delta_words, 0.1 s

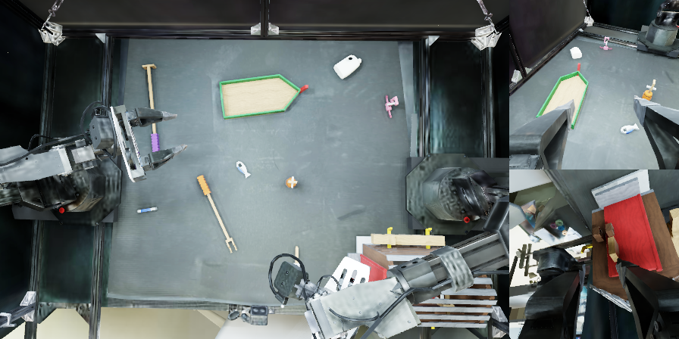R 169 610 -202, 39 90 -20, 40 3 91, 31. L -175 651 124, 93 21 29, 32 -12 -94, 62. Camera 870, -2 100 7, 100 2 0

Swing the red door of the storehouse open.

R right 9 up 10 away 2 tipaway 1 ccw 11 tipleft 2 open 1 L right 0
